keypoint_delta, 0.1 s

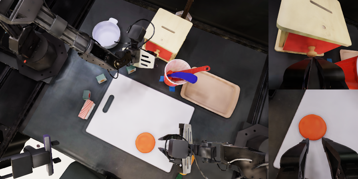R 97 654 -45, -73 67 7, 8 -1 100, 25. L 79 652 294, 67 60 44, 74 -50 -46, 2. Camera 717, 0 97 23, 100 0 0

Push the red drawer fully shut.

R501512499500500492500501501 L502498502504498500498503504
